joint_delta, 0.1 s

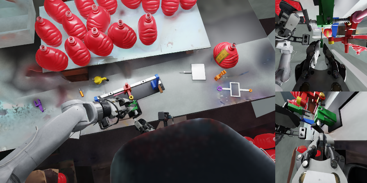R joints -83 -56 29 -96 -3 0 -26, 339 -10 55, 81 54 -24, 7 -49 -87, 11. L joints 24 -50 1 -87 -139 29 1, 405 -3 149, 9 -86 -50, 100 9 2, 8. Camera 163 35 1042, 31 -8 -95, -26 -97 0

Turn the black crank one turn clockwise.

R506493500511497494498489 L500500500500500500500492
